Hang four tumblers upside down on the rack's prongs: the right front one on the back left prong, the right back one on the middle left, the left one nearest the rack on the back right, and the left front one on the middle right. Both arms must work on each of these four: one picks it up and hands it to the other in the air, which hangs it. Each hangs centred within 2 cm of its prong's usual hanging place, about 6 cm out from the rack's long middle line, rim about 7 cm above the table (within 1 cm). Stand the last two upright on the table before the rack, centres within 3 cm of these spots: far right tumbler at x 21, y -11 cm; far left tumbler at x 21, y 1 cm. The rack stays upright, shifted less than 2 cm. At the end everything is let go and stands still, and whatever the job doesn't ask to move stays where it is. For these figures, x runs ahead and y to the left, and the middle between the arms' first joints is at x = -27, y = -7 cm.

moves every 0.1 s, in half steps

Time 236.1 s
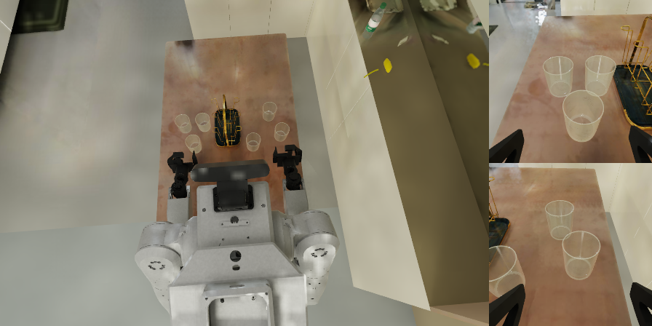C572 R551810374493539592600499508089e558796216 L429807366495535593600499506089e444796208

L499502510498506502500
R498504498 L497504516496514504500
R498504498 L497510534491526507500
R498504498 L496506548491534511500
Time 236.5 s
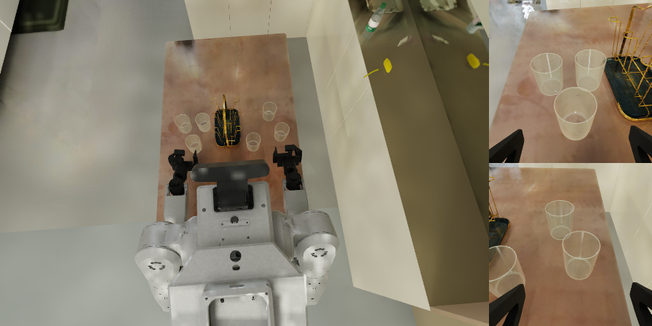C572 R551810374493539592600499508089e558796216 L430810370506540591600501493089e436798212

L491506557491538513500
L488500545495528512500
L488504551491534513500
L497512562487546513500
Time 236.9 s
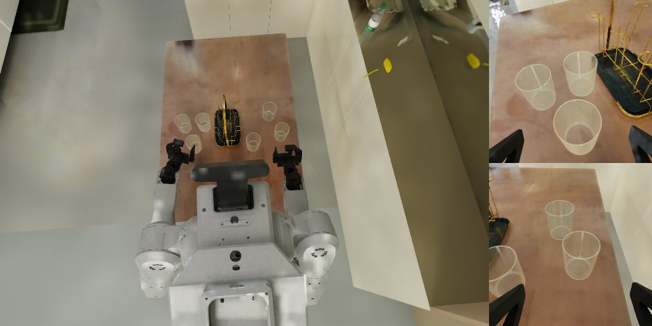C572 R551810374493539592600499508089e558796216 L430811379524546586595506470089e417799225

L498518574483558515500e346474624
L479512589484560521500e336460649
L477502590486556521500e353452653
L478500574489548517500e383454629
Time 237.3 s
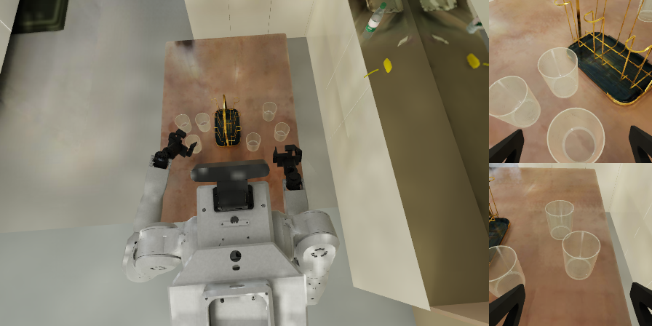C572 R551810374493539592600499508089e558796216 L431815389543555571582509443089e397795243

L480504569489544515500e404454623
L475502560491536513500e425458606
L481500559491534513500e442460604
L482498553493530511500e456464593
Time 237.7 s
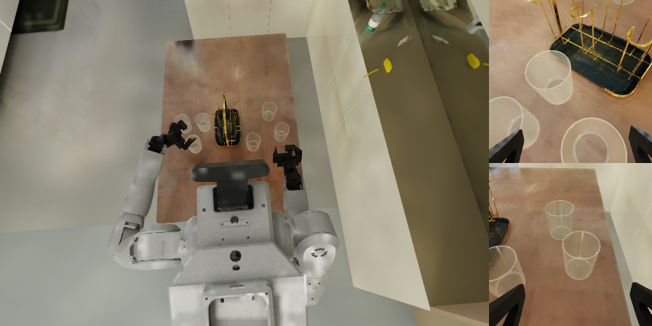C572 R551810374493539592600499508089e558796216 L431817398555563555566508425089e385788260

L484496553495530512500e467466590
L484496547495528510500
L486496547495526508500
L486496545495524508500
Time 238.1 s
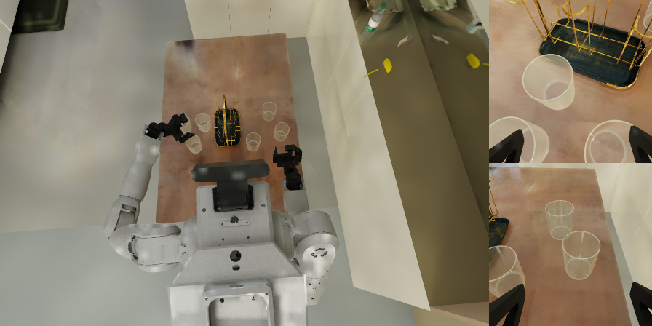C572 R551810374493539592600499508089e558796216 L430819405561568540549507413089e381783276

L488496547495524510500
L490496545493524507500
L492494550493526507500
L490494547495524508500
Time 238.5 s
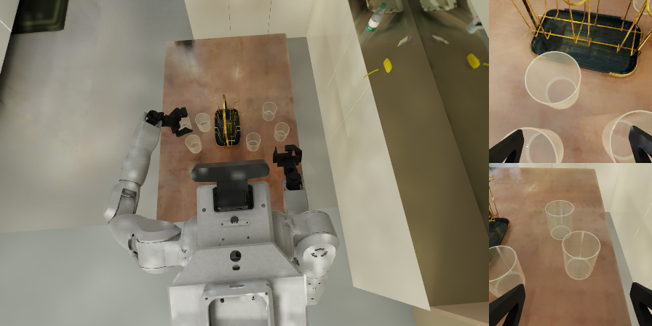C572 R551810374493539592600499508089e558796216 L429821412563574525532504405089e382777291

L498494550495526508500
L501496536496520506500
L503498538496522506500
L502496530498518504500
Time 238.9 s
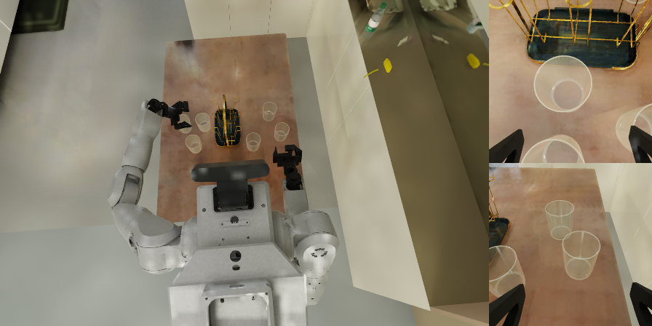C572 R551810374493539592600499508089e558796216 L429821419562577512516502401089e386773304

L510522529496516504500
L530530530496518502500
L535544519496512504500
L541532513
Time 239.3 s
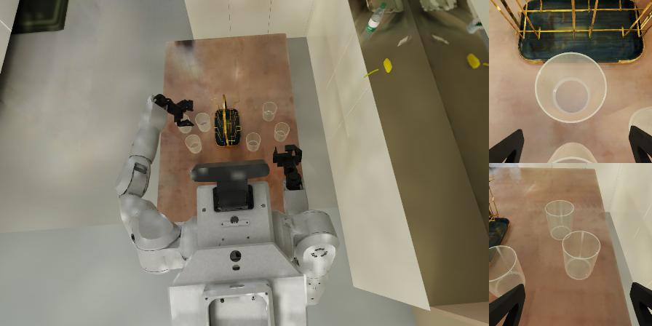C572 R551810374493539592600499508089e558796216 L433827424561579504507500400089e393771314

L524514504
L504508498
L492504497
L494500500
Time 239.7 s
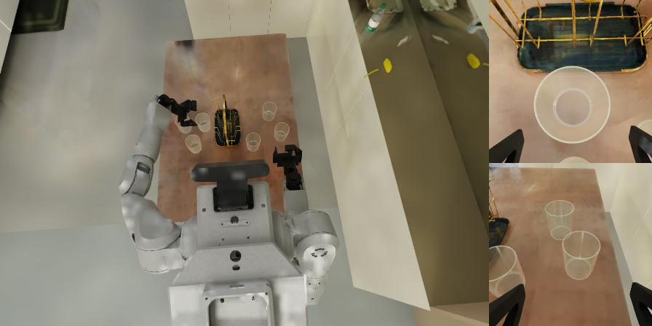C572 R551810374493539592600499508089e558796216 L436828424561579504507500400089e395772314

L496502498
L496502498
hold
hold
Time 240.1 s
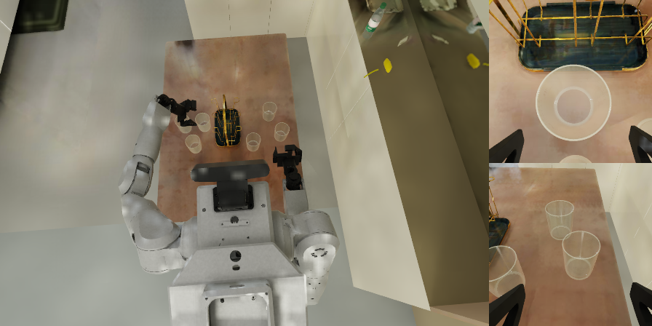C572 R551810374493539592600499508089e558796216 L435828424561579504507500400089e395772314

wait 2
L504506500
L508512501
L518522501
L524528502
L538538503
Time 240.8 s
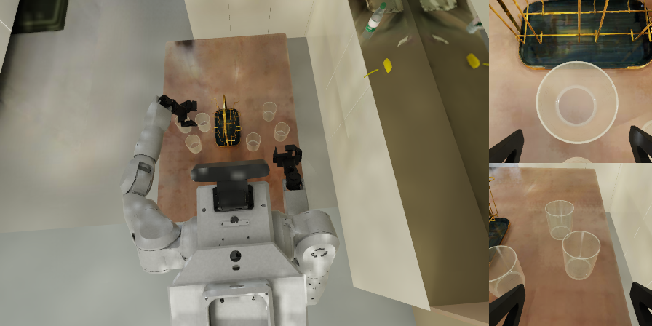C572 R551810374493539592600499508089e558796216 L436832425561579505508501400089e397773315

L544544502
Re514500501 L540542501
Re516500501 L536536501
L526526500
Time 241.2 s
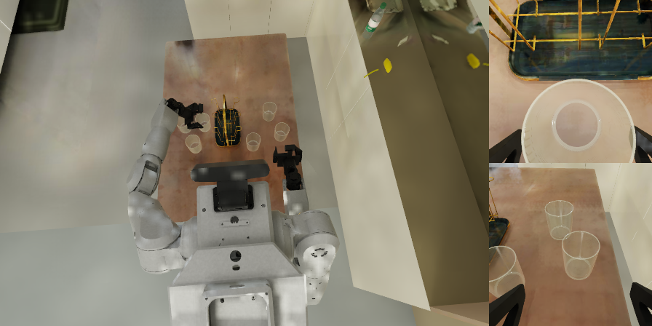C572 R552810375493539592600498508089e559796216 L443839426561579505507501400089e402774317

L518520499
L510512499500502498475
L506506500500500500475
L504502500500500500486
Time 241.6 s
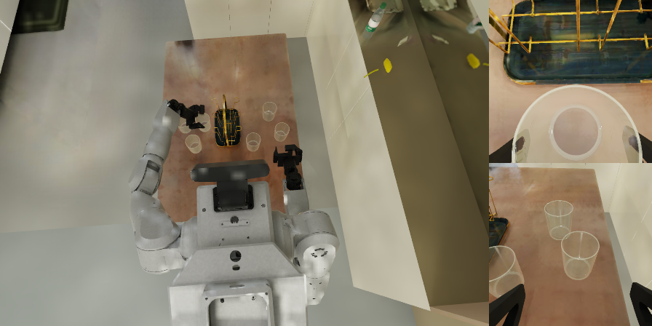C572 R552810375493539592600498508089e560796216 L444841425561579505507501400078e403775317

L504502500500500500487
L504502500500500500487
R494496500500496506500 L504482500
R488492501501494510500 L504464500
R474486502502488520500 L498426494498498494490
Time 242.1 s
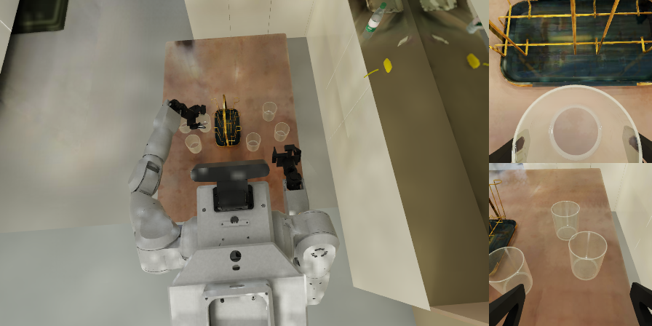C572 R549810374488539591599504512089e560796216 L446839424561579503507499400078e402775316

R470480504502484526500 L491398489497496488490
R462470503503480532500 L472370478492486471490
R454466504505478539500 L461362463487480459490
R449464506507476543500 L474380444482478450490
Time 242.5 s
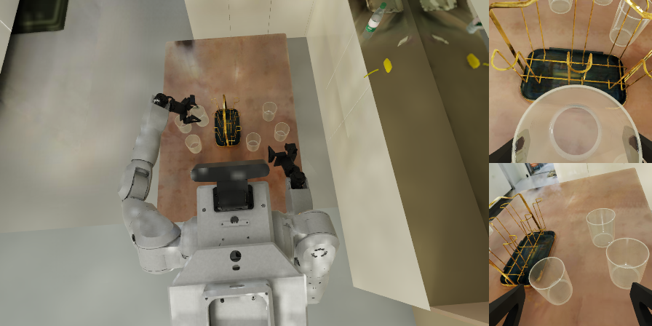C572 R540804374465531589592528527089e560797218 L441812421577564507516491402078e393776308

R451464506505476543500 L491410433480478450490
R451468506505476541500 L518430429478478450490
R449466506505474541500 L542432431478480446490
R449466508505474543500 L553434436480480446490
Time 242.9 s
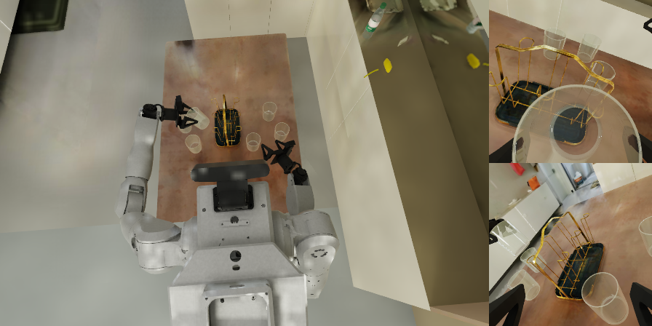C572 R529797375442513581573552544089e560799222 L443797409592536514526469408078e391783293

R451466508503474542500 L557438442482480446490
R473480508502486524500 L544460457489488465490
R471480506502486524500 L554460456487488461490
R458474503503480536500e500510530 L562448455484482453490
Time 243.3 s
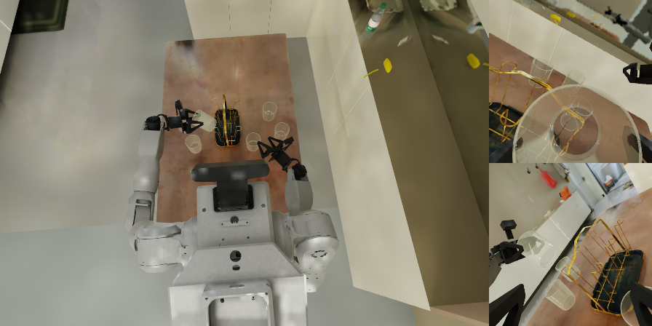C572 R522791375431497572553566553089e558801228 L451789402596514525528454416078e400793280

R448468504504474544500e497512538 L575434446483478440490
R447468508505474543500 L593448437483480440490
R451464508505474543500 L603458436479478438490e647558391
R451466508505476543500 L606448434477474432490e670550383
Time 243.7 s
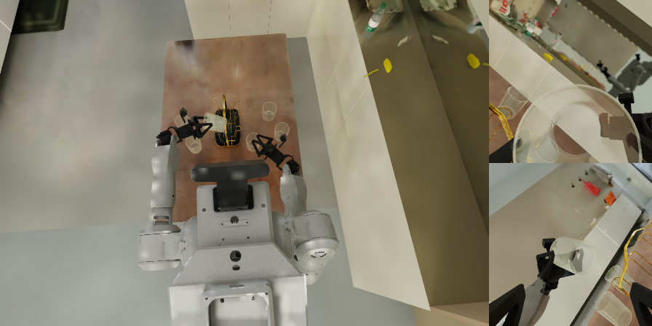C572 R512785375423473558520576562089e556803235 L465782394591488539522436426078e420803266

R455472506503478536500 L597446436481476434490e674534388
R461474505504482530500e493508536 L595452441481476438490e673520391
R476480504502488522500e504506526 L578454450486478447490e640510407
R484488503503490514500 L566460457490482455490e605502422
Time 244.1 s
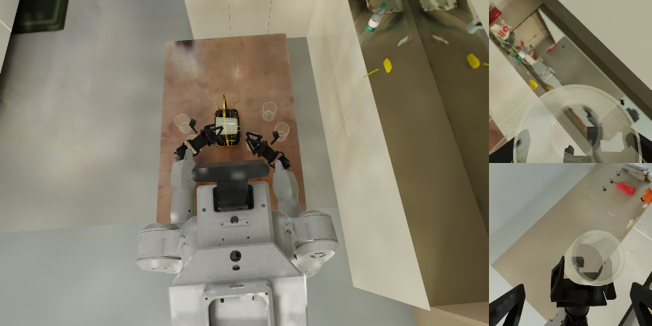C572 R504780376424456548496577564089e553805241 L479776387578468553512424436078e441807251

R496496504502496506500 L538472471494492471490e558498454
L511486487499500490490
L486486503
L488482503506498498490
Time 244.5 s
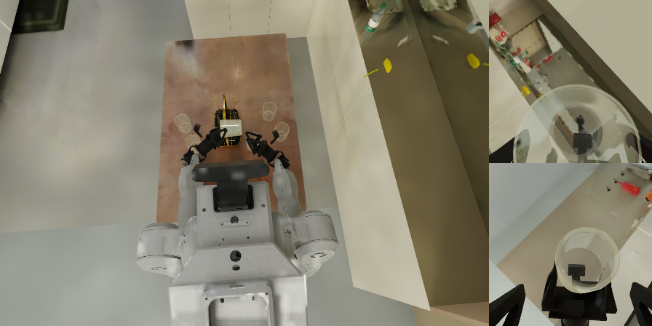C572 R504780376424455547495576564089e554805242 L482776384575464556508421439078e447806246

L498482498506500496490
L502482496504502496490
L498486498
L498492500
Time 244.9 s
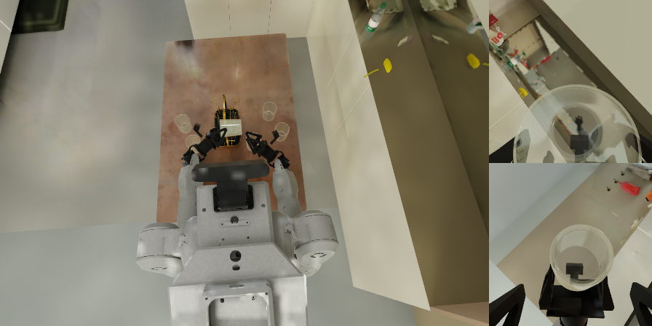C572 R504780376424455547495576564089e554805242 L482774384575463555507422437078e447806246

hold
hold
hold
R489494507
R481490513
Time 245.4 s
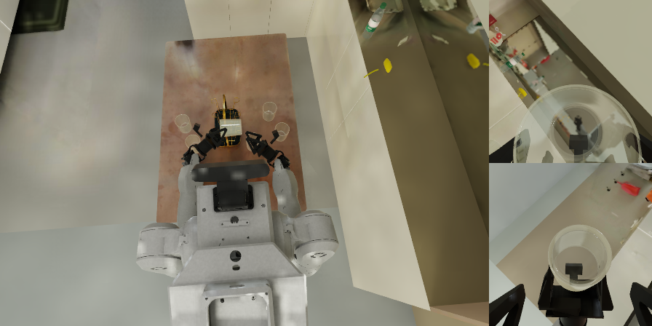C572 R504780377424455547495576565089e553805243 L482774384575462555507423437078e446806246

R468482522 Le470500498
R460478527 Le464500497
R456478529e491504533
R458476529e497504536 L494502502
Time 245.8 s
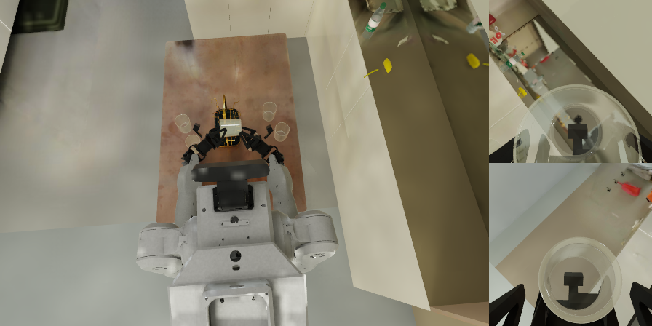C572 R495776381425454547494576564089e550806248 L481774384575462555507423437078e443806246

R466480523
R478486522500500502500 L508500499e476500498
R487494513500500502468 Le476500498
R494500506500500500468e507500507 L496500500
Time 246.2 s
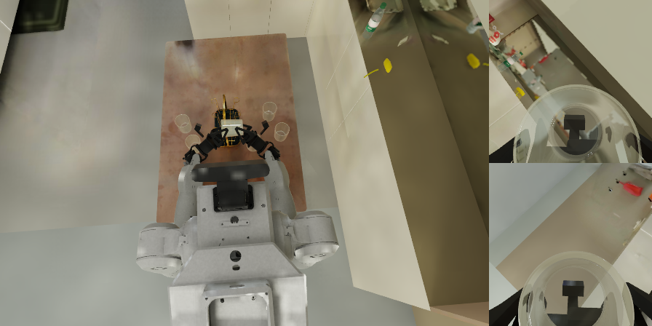C572 R492773385425454547494576565074e549806252 L483774383575462554506422437078e441806246

R496500500500500500481e512500501 L492500501
R502500500500502500486
R502502500500500500486
R500504500498500500486
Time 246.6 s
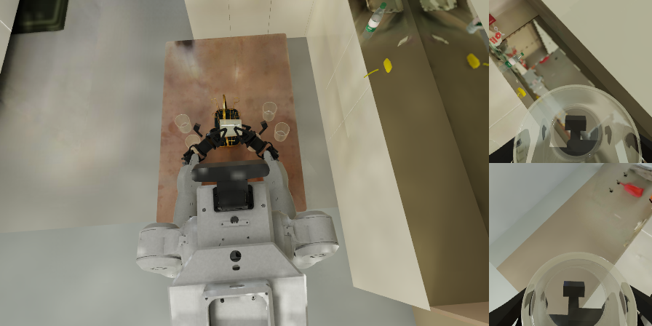C572 R491773385425453547493576565072e549806252 L482774383575462554506423437078e441806246

L500500502500498498514
L500500502500500500513
L500500500500500500511
L502504498
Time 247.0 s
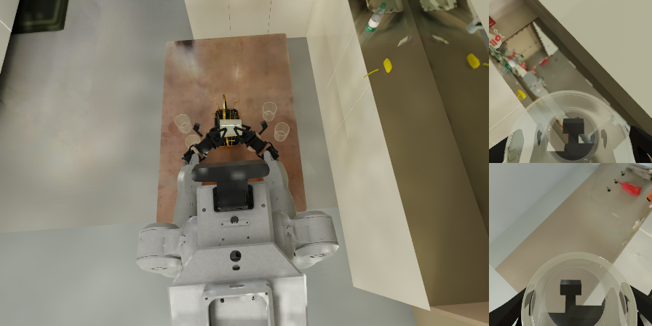C572 R491774385425455548494577564072e549806252 L482773384574461555507423437089e440806246

L502504498
L502504498
hold
L484502497
L468502497
R518498501 L436502495
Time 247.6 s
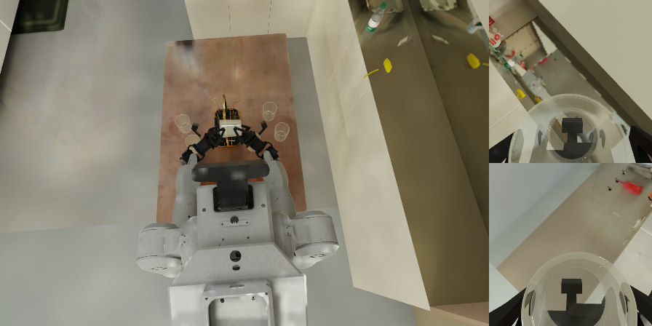C572 R490774385424454547493577564072e550806253 L479773384574461554506423436090e438806246

R536498505e534500505 L412504493
R561504521505500490490e560500525 L410518491499498516500e407488489
R578508532507496483490 L420538492496498530500e391482485
R574508554515492469490 L427558490494498544500e375474482
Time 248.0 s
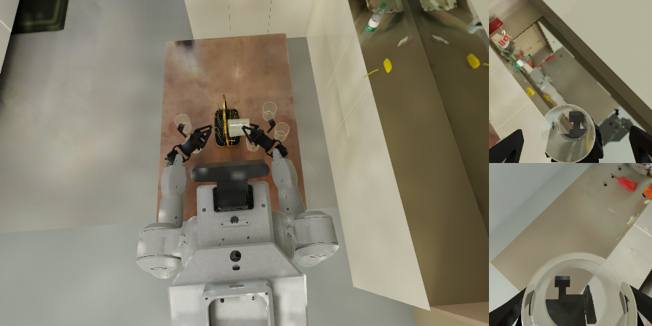C572 R502777389420460545499576565072e561806258 L463775382578468554514424436090e424804244

R559504569519488459490 L423566490496496552500
R542508580522484452490 L422572492495496560500
R535506585524484450490 L425574490495496560500
R521508588524484448490e595452636 L433570491495496558500
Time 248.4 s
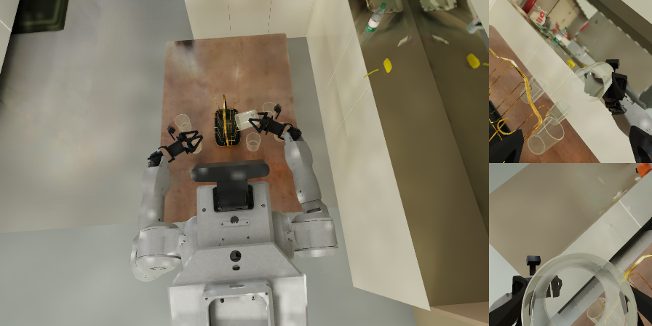C572 R509781402407482533514565575072e579802278 L449788381582501557543434439090e403797241

R513508589522484446490e583444637 L437570489495496558500
R501508590525484444490e567438640 L439568489495496558500e409450485
R490506594527482442490e553430643 L441568489496496556500e415448487
R482508599527482440490e538424648 L443570489495496558500
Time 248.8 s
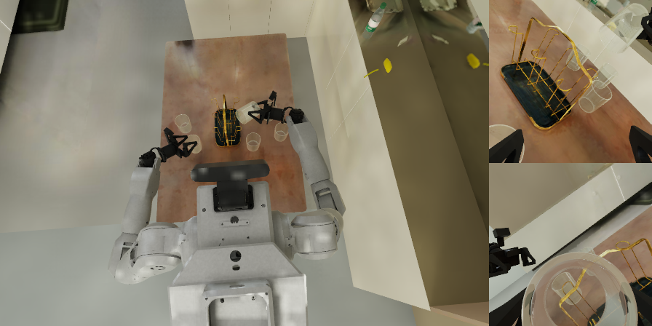C572 R508786414403509523524550583072e590793297 L437801379573533559568454442090e387789239

R478508605529480436490e526416653 L443568489495496558500
R467510612532480432490e509408659 L449566490496496556500
R458510619534478428490e493400664 L453566488496496556500
R450510626534478422490e476392671 L459562491496496550500
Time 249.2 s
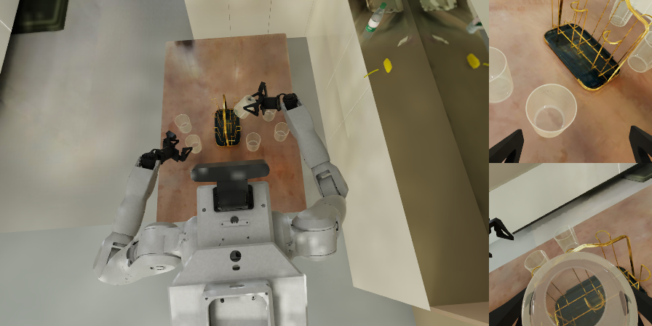C572 R502790424407532516528534590072e591784314 L427814378553559561582483445090e378782238

R441512632537476417490e458382675 L464554493494498544500e461468511
R437510631537476419490e444380668 L479556510495498532500e476484526
R435508631537476419490e431380663 L490558525498500526500
R440500618534480428490e430390643 L497540540503498514500
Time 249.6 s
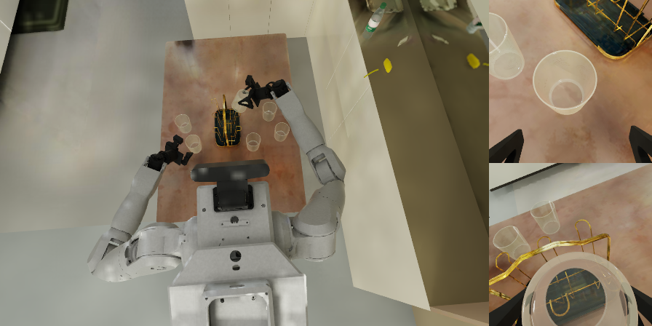C572 R496795435417555513526517595072e587775330 L425826378539571558584498445090e374779242

R447494606531482438490e432400623 L505528537502498506500
R463486585524486454490e446420592 L504516520
R477478562519492469490e463442563 L499506510
R489472539511498485490e479466534 L494502504
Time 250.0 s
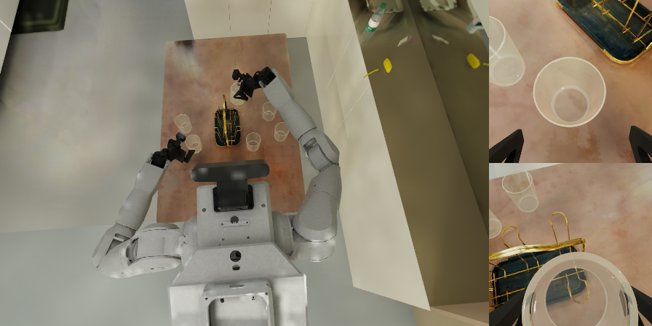C572 R490795445431571515522501598072e579765342 L427829381539572558584499446090e376782245

R495476518 L494502504
R500492506 L494502502
R504502504 L496502502
R504502504 L496502502
